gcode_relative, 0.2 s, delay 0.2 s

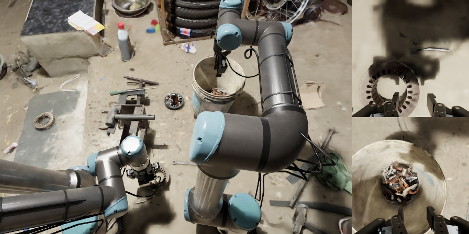R 566 -271 329, 0 1 -100, -100 0 0, 43. L 198 82 64, 0 0 -100, -18 98 0, 51. Camera -120 -47 1004, 56 -2 -83, -7 -100 -2

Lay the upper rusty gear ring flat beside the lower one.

T1 G91 G1 X0.0 Y0.0 Z0.0 A0.0 B0.0 C0.0 S42.3
T2 G91 G1 X-0.6 Y0.2 Z-5.6 A0.0 B0.0 C0.0 S50.6
